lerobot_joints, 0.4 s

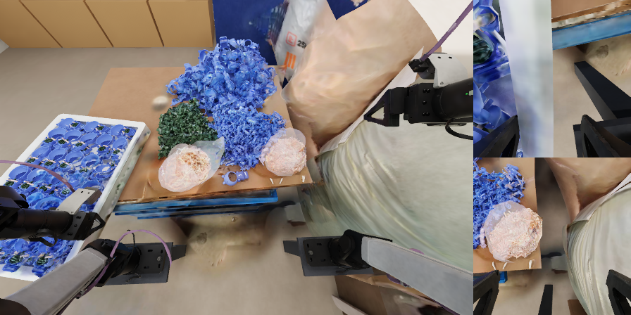R joints -13 74 91 -78 -7 -10, 278 -353 309, 50 1 -87, 0 -100 -2, 90. L joints 56 66 34 -56 4 66, 99 437 57, 7 -2 -100, -17 -99 0, 50. Camera 51 3 556, 47 -3 -88, -3 -100 1
{"right_j1.pos": -12.6, "right_j2.pos": 74.3, "right_j3.pos": 91.5, "right_j4.pos": -78.3, "right_j5.pos": -6.9, "right_j6.pos": -10.4, "right_grip.pos": 100, "left_j1.pos": 56.2, "left_j2.pos": 66.5, "left_j3.pos": 34.4, "left_j4.pos": -56.4, "left_j5.pos": 4.1, "left_j6.pos": 65.9, "left_grip.pos": 56}

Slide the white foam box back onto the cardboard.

{"right_j1.pos": -12.6, "right_j2.pos": 74.3, "right_j3.pos": 91.5, "right_j4.pos": -78.3, "right_j5.pos": -6.9, "right_j6.pos": -10.4, "right_grip.pos": 100, "left_j1.pos": 55.4, "left_j2.pos": 68.3, "left_j3.pos": 32.5, "left_j4.pos": -51.9, "left_j5.pos": 4.1, "left_j6.pos": 64.7, "left_grip.pos": 56}
